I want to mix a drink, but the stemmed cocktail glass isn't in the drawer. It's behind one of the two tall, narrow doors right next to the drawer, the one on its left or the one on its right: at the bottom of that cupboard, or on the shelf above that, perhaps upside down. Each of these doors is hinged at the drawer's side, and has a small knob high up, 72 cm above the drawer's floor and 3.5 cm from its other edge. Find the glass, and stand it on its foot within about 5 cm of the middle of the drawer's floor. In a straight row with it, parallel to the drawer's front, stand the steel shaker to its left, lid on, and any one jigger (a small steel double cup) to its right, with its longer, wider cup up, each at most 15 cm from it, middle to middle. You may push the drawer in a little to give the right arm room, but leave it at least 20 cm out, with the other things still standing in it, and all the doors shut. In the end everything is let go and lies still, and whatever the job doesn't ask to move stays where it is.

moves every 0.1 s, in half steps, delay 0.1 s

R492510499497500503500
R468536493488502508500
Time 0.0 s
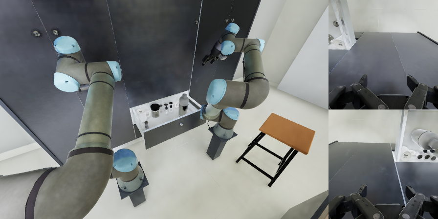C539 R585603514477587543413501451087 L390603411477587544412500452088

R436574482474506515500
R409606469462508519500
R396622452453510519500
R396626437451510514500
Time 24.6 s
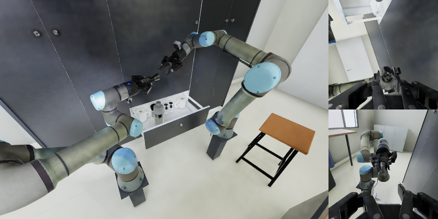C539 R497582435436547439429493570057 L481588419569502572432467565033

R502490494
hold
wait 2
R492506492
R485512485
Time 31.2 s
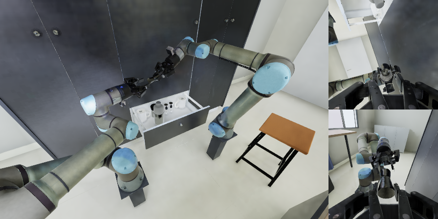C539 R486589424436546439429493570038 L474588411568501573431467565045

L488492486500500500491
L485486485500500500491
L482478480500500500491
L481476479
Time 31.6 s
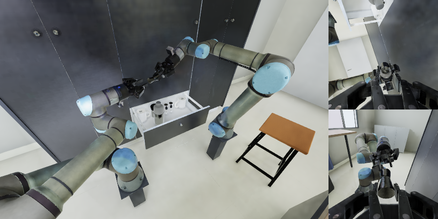C539 R486589424436546439429493570038 L471587409568502573431467565036

L487482484
L490488492
L498496499
hold
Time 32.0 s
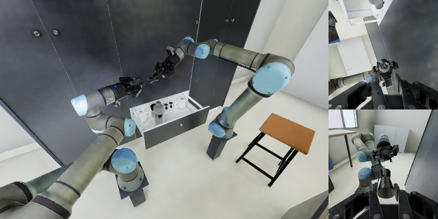C539 R486589424436546439429493570038 L469585406568502573431467565036

hold
hold
R502512505503502497490
R512544518509504489490
R527590535516510476490
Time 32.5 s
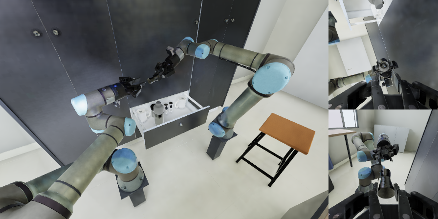C539 R487592425436549440429493570038 L469584406568502573431467565036

R544630555521514465490
R559658572526518459490
R575668585530522454490
R588670591533524453490
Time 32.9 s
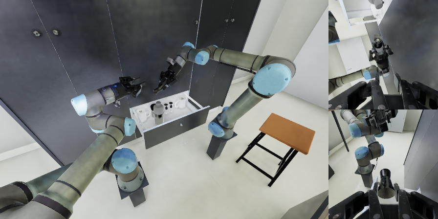C539 R495615435444568453434498575038 L469584406568502573431467565036

R595658594535526454490
R597640590532526459490
R591612579528524464490
R574582561522520472490
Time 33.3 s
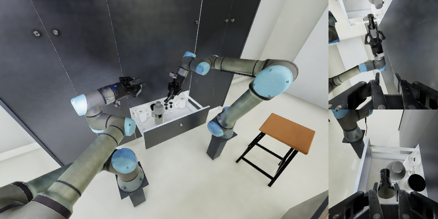C539 R514645453463591479448498586038 L469584406568502573431467565036

R548548540514512482490
R521520517508506492490
R506502507
hold
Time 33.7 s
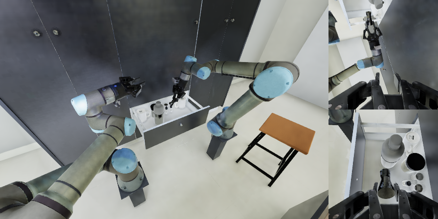C539 R520652457470594487453497588038 L469584406568502573431467565036

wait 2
R503506503501498498490
R511526511506494490490
R522556520513488479490
R533582529522484468490
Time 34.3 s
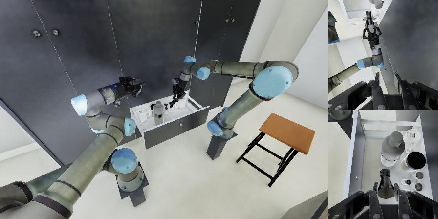C539 R521654459474596488451497587038 L469584406568502573431467565036

R541596537528478460490
R548602542534474456490
R549598544535472452490
R548586546537470453490
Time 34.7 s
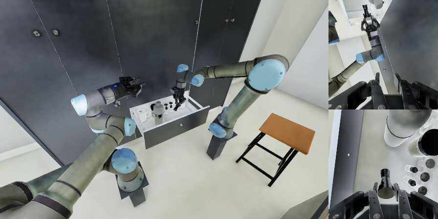C539 R528671466499600505438496578038 L469584406568502573431467565036

R542570546536470455490
R537554541536472461490
R529540534531476467490
R520526526524480473490
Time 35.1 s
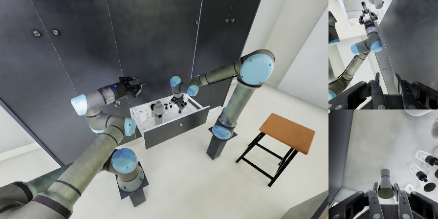C539 R536683474523593529424498565038 L469584406568502573431467565036

R511514515516488483490
R504506506508494492490
hold
hold
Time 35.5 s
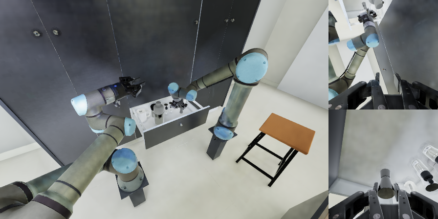C539 R538686476529587539420500559038 L469584406568502573431467565036

hold
hold
R500512500
R500524500
R500534500
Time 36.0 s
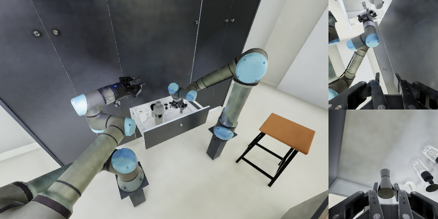C539 R538687476529587540419500559038 L469584406568502573431467565036

R500534500
R500524500
R500518500
R500514500
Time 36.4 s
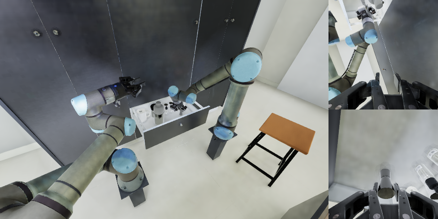C539 R538692476529587540419500559038 L469584406568502573431467565036

R500514500
R500510500
R500506500
R503506499
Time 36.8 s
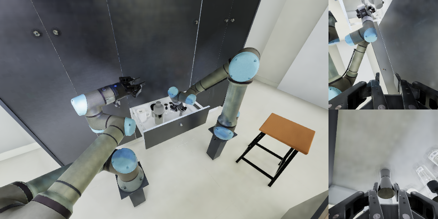C539 R538694476529587540419500559038 L469584406568502573431467565036

R500504500500500500520
R500502500500500500520
R500500500500500500520
R500498500500500500513
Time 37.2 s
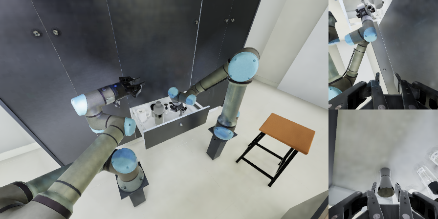C539 R538695476529587539419500559056 L469584406568502573431467565036

hold
hold
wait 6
R495490496
R493480491
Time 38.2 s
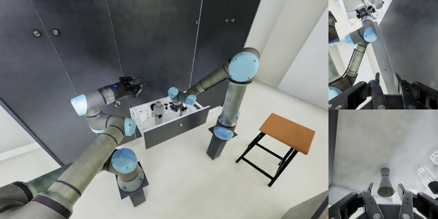C539 R538695476529587539419500559057 L469584406568502573431467565036

R490472487
R490472487
R490470487
R490470487
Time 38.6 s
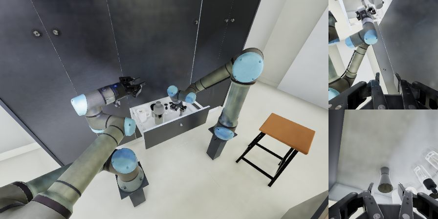C539 R536689474529587539419500559057 L469584406568502573431467565036

R490472487
R488472486
R493480491
R495478491500500500478
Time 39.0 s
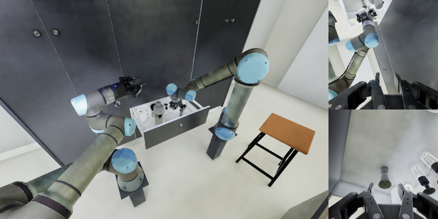C539 R535685472529587539419500559057 L469584406568502573431467565036

R496476494500500500478
R494468493500500500478
R496470494500500500494
R496470494
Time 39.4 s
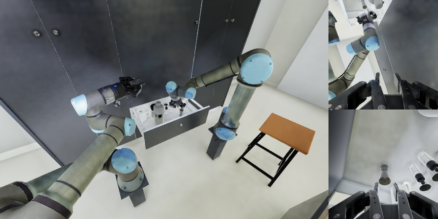C539 R534679471529587539419500559035 L469584406568502573431467565036

R494468493
R494468493
R496474494
R499488497
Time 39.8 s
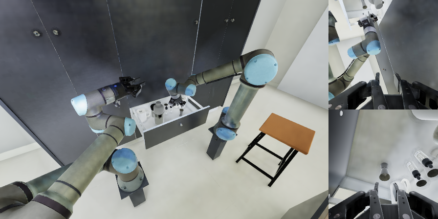C539 R533674469529587539419500559035 L469584406568502573431467565036

hold
hold
hold
L497496503498498499500
L486488512493494495500
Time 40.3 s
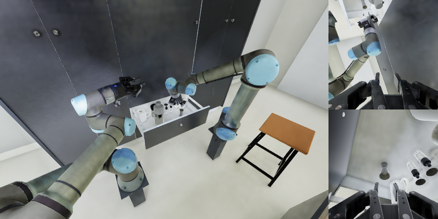C539 R533673469529587540419500559035 L469584406568502573431467565036

L471472523486488488500
L453456535478480480500
L435442542471472475500
L417432548469466470500
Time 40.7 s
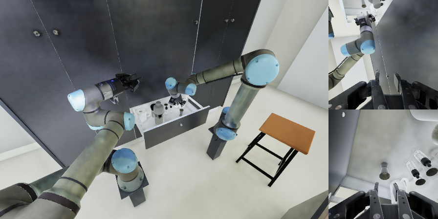C539 R533673469529587539419500559035 L463579411562504579423480561036

L399424549466462462500
L386418545467456456500
L372412537464452450500
L361410526469448446500
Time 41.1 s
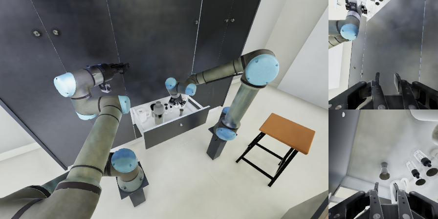C539 R533673469529587539419500559035 L444565419542509590409512541036

L350410516470448442500
L348412501475446440500
L349412489480446440500
L355418474485446442500
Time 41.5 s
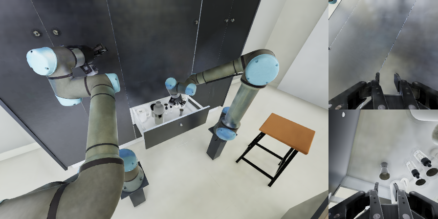C539 R533673469529587539419500559035 L417548422514516598413550504036

L361424464489448443500
L373432456492452447500
L387438453497456451500
L405448452500460459500
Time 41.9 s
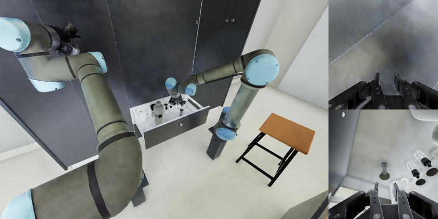C539 R533673469529587539419500559035 L393535415489522597440576476036

L425458456501468466500
L446470464502476475500
L468482478500486485500
L487492490500494494500
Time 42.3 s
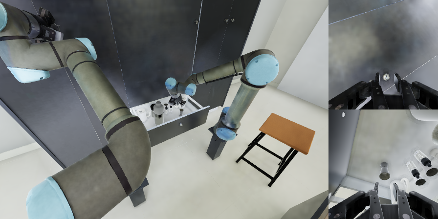C539 R533673469529587539419500559035 L379527407475526593463587466036

L496498498
hold
hold
hold
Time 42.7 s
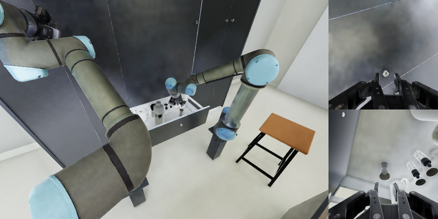C539 R533673469529587539419500559035 L378527407475526593464587466036

L497504512500500500506
L493506523500500500506
L490508530500500500506
L488508530
L488508528
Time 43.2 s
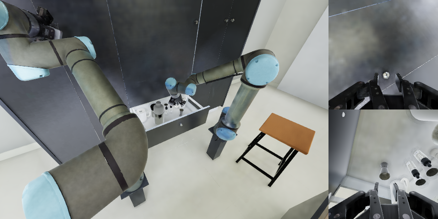C539 R533673469529587539419500559035 L377528411474526593464587466041

L488508528
L490508528
L491508531
L493506523
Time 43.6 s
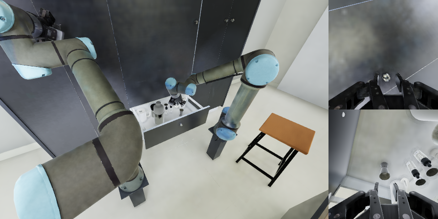C539 R533673469529587539419500559035 L375529416474526593464587466041

L495504517
L495502513
L497500512500500500460
L497500507500500500460
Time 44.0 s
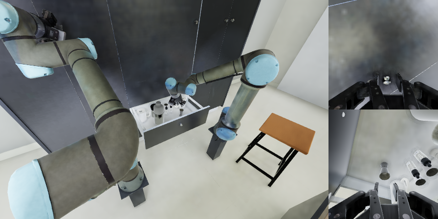C539 R533673469529587539419500559035 L374530419475526593464587466041

L499498502500500500460
L500498500500500500475
L498500499500498500479
L498500499500498500479
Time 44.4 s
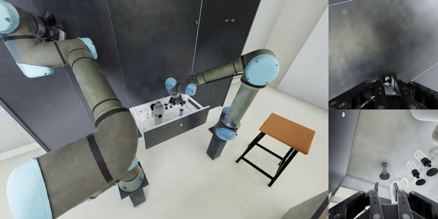C539 R533673469529587539419500559035 L374530420475526593464587466022

L498500499500500500479
hold
L503500493
L509500484501500498490
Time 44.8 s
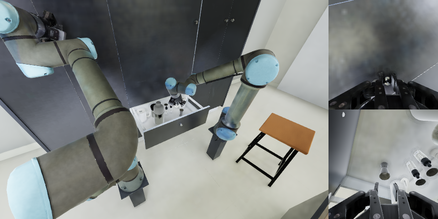C539 R533673469529587539419500559035 L374530420475526593464587466022

L514500476500500494490
L518500473501502492490
L520500472500502494490
L520500472502502496490
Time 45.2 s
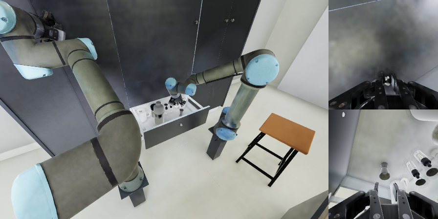C539 R533673469529587539419500559035 L376530416476526594467588467022

L520500472502502494490
L522500474502502494490
L522500474500502494490
L522500474500502494490
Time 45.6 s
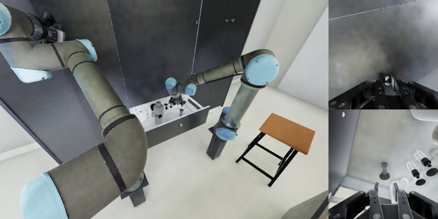C539 R533673469529587539419500559035 L380530411478526594469590468021

L523500475500502494490
L523500475502502494490
L525500476502502494490
L524500478502502494490
